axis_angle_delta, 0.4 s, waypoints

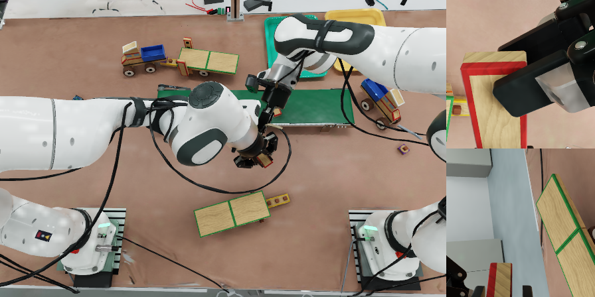R 255 -63 264, -84 40 -37, 34 -16 -93, 28. L 191 -88 262, -11 -42 -90, 51 -80 31, 31. Camera -22 4 1024, 31 4 -95, 1 -100 -4

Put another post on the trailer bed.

right position: 2.2 -1.0 0.8; rotation: -0.41 -0.72 -0.56 0.9; gripper: 2.8
left position: -0.1 0.0 -0.1; rotation: -0.45 -0.88 0.16 0.1; gripper: 0.0
